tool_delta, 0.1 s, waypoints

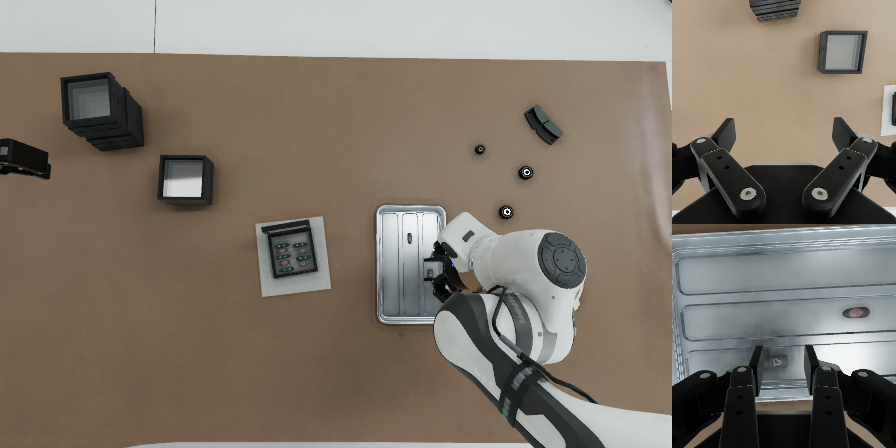R 211 852 39, -24 97 1, 6 1 100, 35. L -414 571 155, 1 100 3, 100 -1 0, 88. Camera 886, 3 99 15, 100 -3 0

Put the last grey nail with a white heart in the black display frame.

R495492505500502500499 L500500500
